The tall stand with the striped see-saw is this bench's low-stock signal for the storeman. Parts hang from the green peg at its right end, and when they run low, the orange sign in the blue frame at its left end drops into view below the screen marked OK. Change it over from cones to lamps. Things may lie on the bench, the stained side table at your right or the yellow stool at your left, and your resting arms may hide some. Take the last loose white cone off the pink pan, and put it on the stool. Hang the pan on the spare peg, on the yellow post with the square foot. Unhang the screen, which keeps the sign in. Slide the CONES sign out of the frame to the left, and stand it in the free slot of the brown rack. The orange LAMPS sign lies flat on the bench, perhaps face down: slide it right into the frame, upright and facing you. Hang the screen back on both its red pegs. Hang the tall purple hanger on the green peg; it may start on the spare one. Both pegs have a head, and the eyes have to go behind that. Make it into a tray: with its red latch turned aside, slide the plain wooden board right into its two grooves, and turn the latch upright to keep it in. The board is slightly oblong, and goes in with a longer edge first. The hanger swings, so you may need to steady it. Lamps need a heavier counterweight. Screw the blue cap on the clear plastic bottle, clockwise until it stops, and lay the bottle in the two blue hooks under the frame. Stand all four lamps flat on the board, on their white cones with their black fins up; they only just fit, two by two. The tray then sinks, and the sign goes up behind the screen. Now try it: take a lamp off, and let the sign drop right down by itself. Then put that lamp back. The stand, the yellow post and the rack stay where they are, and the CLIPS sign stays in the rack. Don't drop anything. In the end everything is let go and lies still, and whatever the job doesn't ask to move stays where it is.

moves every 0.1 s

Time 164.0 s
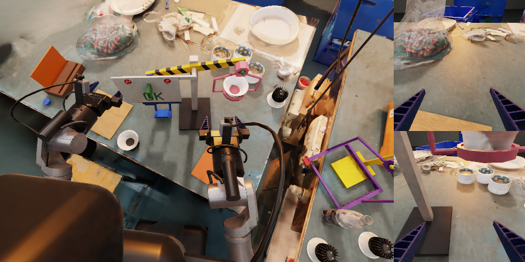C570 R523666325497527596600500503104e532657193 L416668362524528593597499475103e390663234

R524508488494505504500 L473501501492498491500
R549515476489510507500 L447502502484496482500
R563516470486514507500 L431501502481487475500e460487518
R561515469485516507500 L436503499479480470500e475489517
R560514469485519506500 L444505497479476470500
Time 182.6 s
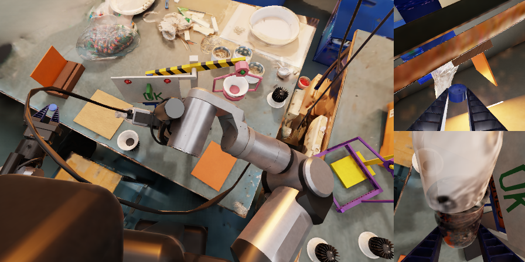C570 R473652312457584534517470594050e554614263 L353682345507512599416448512029e349640219

L499492500503505549490
L499496500503504550490
L499497500504505550490
L498498500503505550490
L498498500503504550490
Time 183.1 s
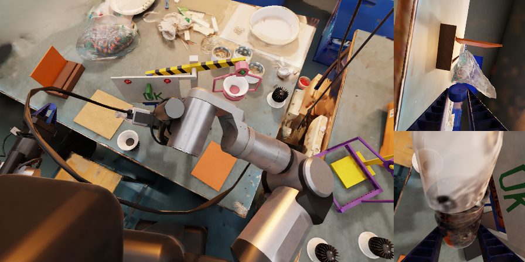C570 R473652312457584534517470594050e554614263 L354681345505512599495401513029e352643215

L499498500503504550490
L499499500502505550490
L499500500502505550490
L499501500502505550490
L499506500502504550490
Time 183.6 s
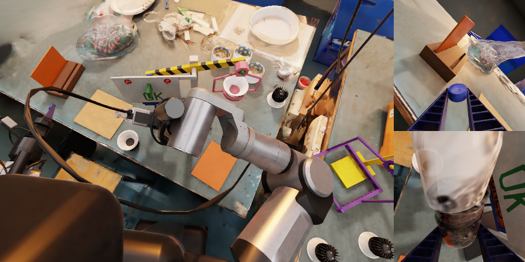C570 R473652312457584534517470594050e554614263 L353682344503513599579439505029e358648213

L499510500503504550490
L499518500502504546490
L498523500502503542490
L498515500501501523490
L498506500500500505490e501501502
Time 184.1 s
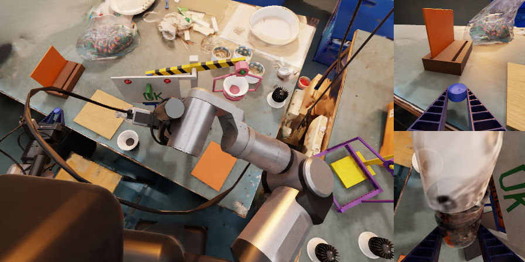C570 R473652312457584534517470594050e554614263 L353690344501511599600500499029e368655214

L498499501e494497501
hold
hold
hold
hold
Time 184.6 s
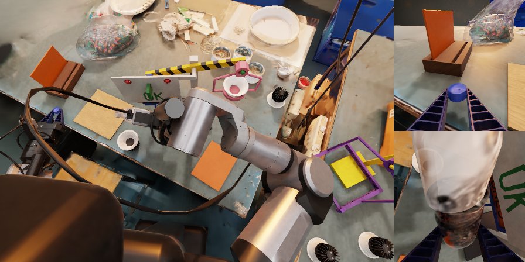C570 R473652312457584534517470594050e554614263 L353689345501511599600500499029e367654214

hold
hold
hold
L500505500
L500510500
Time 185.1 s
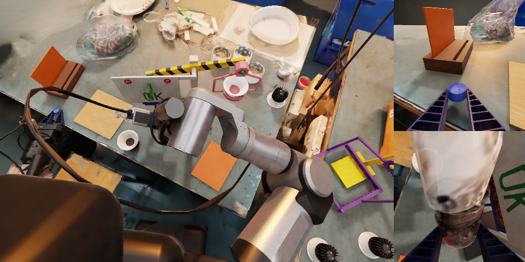C570 R473652312457584534517470594050e554614263 L353691344501511599600501499029e367655215

L501509501
L500506501
L500502501500500499520
L500500501500500499520
L501499501500500500514
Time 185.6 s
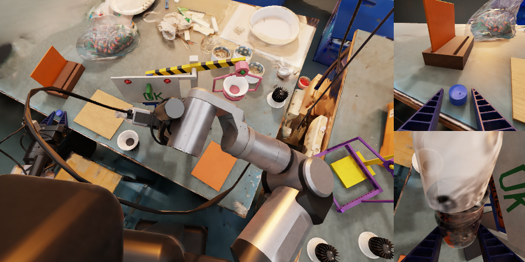C570 R473652312457584534517470594050e554614263 L353694344501511599600500499046e368655216

L502499501
L502498501
L502499501
hold
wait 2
L500485506498498500500
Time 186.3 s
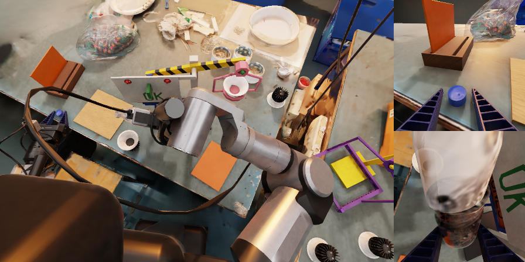C570 R473652312457584534517470594050e554614263 L353693345500512599600500500047e366654217

L499470513495496501500
L502474520487494501500
L505490522478491500500
L511498517474493501500
L513500512473496501500
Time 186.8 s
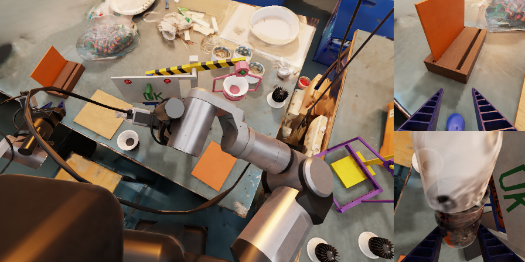C570 R473652312457584534517470594050e554614263 L353688353486546588599502514047e348638229

L509500506472498501500
L506496504473499501500
L501495500473501501500
L499495496472502500500
L496492492473503498500
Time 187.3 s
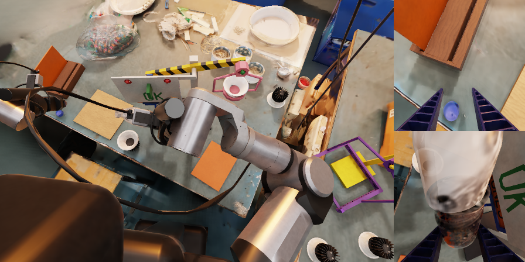C570 R473652312457584534517470594050e554614263 L355688351488584553599509509047e343619254

L496491489474504497500
L493493483474504495500
L495496478474505492500
L494498482482503494500
L496499489490501496500
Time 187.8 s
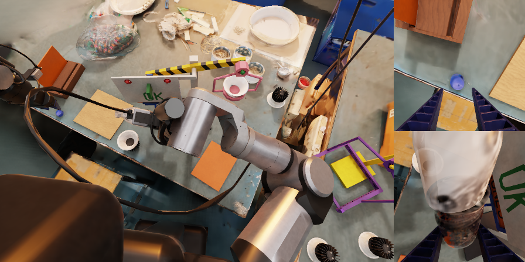C570 R473652312457584534517470594050e554614263 L353686341499599516600501498047e350613268

L499500494495501498500
hold
hold
hold
hold
L500512502
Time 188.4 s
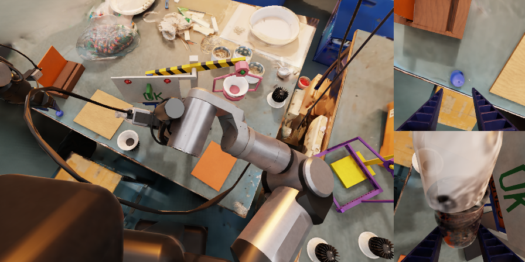C570 R473652312457584534517470594050e554614263 L353687341501599513600500497047e351613270

L499524503
L499518501
L498512501
L498512502
L500509501500500500470
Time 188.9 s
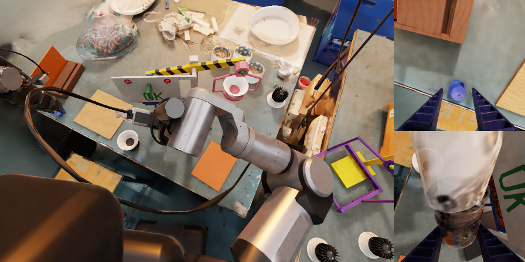C570 R473652312457584534517470594050e554614263 L353694342501599513600499497042e354617271

L499503500500500500470
L499500500500500500481
L499500500500500500489
L500500501501500500489
L500500501501499500489
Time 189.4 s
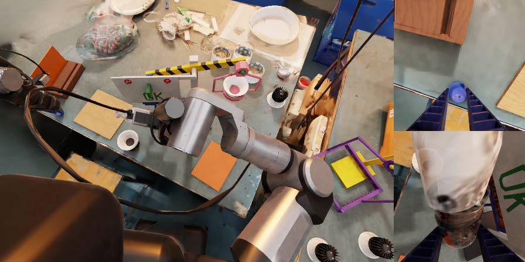C570 R473652312457584534517470594050e554614263 L353695342501599514600499497029e354617271

L499482500
L499465500
L500473503
L502491502
hold
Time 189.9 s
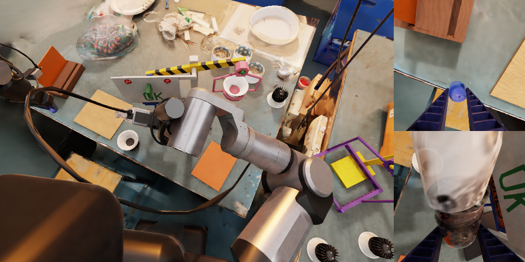C570 R473652312457584534517470594050e554614263 L353686342501599514600500498029e352613270

hold
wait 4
L520490491496482493490
L540481483493464486490
L549475483492460484490
L549475482491460484490
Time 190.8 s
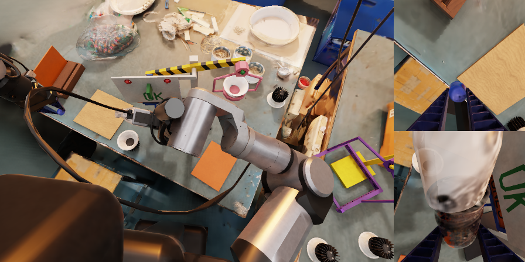C570 R473652312457584534517470594050e554614263 L368678335514599507586484548029e351614269

L550474483490459485490
L550474483489459485490e490495491
L551471484488460485490e489491491
L548471483486461487490
L550467483484462487490
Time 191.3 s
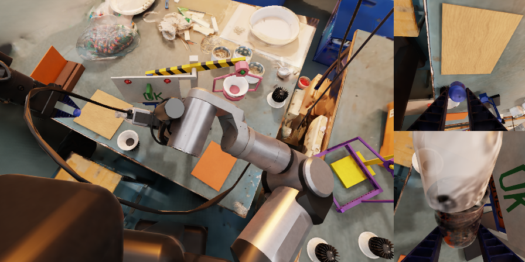C570 R473652312457584534517470594050e554614263 L395663327537593504521488597029e347612265

L549464483482462488490
L547460482480464489490e496485500
L546458481478465490490e496480502
L543456481477467492490
L543455480477468492490
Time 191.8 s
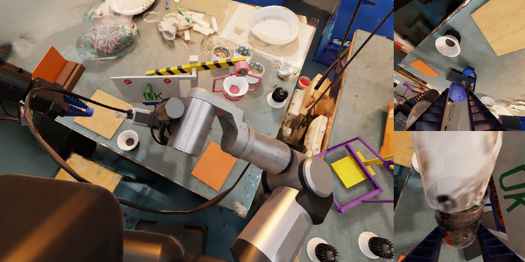C570 R473652312457584534517470594050e554614263 L418642317553585497456530585029e346606266

L541454481477469493490
L541453480477470493490
L542454480477469492490
L542455480476469492490
L528471486485481495490
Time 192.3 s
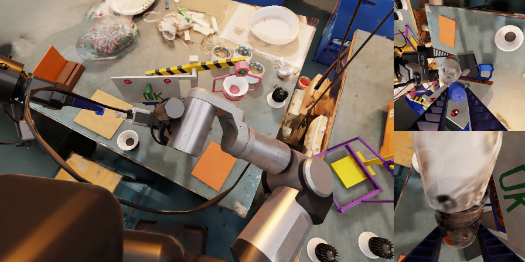C570 R473652312457584534517470594050e554614263 L439619307566575496429564529029e347598269

L515486493494492498490
L506497497497497500490
L502499499e499494498
Le498495498
hold
